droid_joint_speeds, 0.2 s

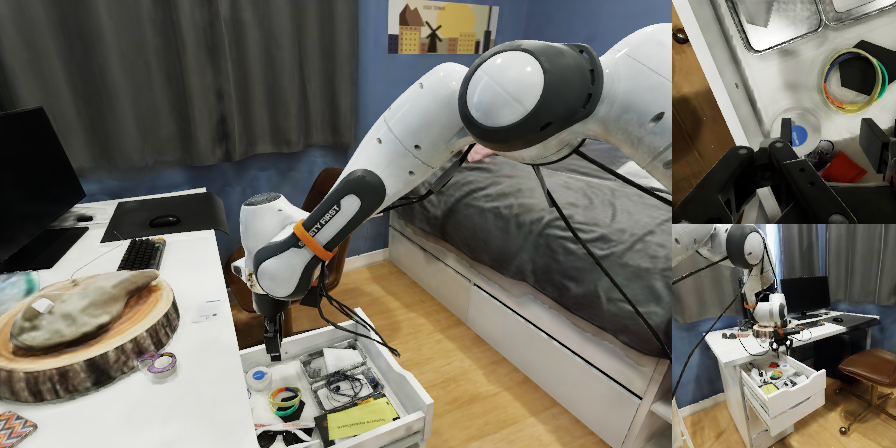R joints 10 56 22 -86 -29 139 -24, 620 327 -27, 3 0 -100, -94 35 -3, 53. Camera 1 466 531, 83 -38 -40, -43 -90 -2

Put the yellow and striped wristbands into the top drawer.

[-0.09, -0.29, 0.08, -0.15, 0.09, -0.14, -0.05, 0.00]
